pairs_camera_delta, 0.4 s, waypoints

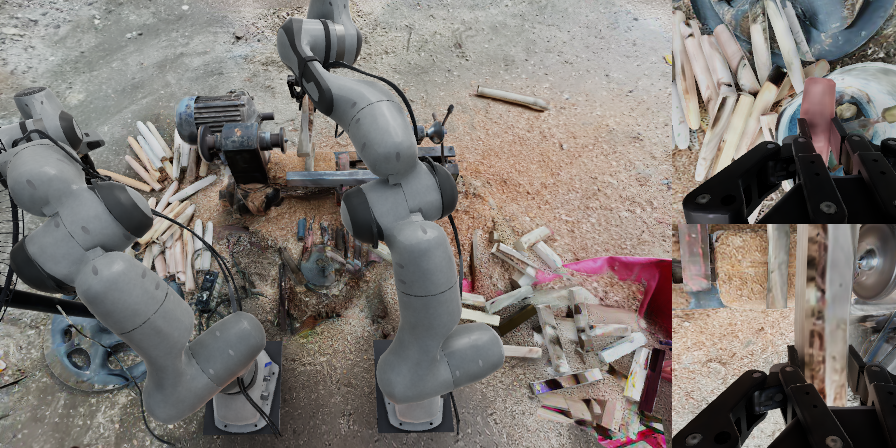R -82 -338 1112, -22 49 84, -98 -10 -20, 37. L -692 -70 1130, 1 68 73, -100 -4 5, 20. Camera 1245, -1 -38 -92

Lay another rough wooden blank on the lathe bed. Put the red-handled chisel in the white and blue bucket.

R: position x=-16 y=+21 z=+47 rotation rx=+0.1 ry=-0.2 rz=+0.4 grip=-37 | L: position x=-37 y=-11 z=+6 rotation rx=-1.2 ry=-1.7 rz=-0.6 grip=-20
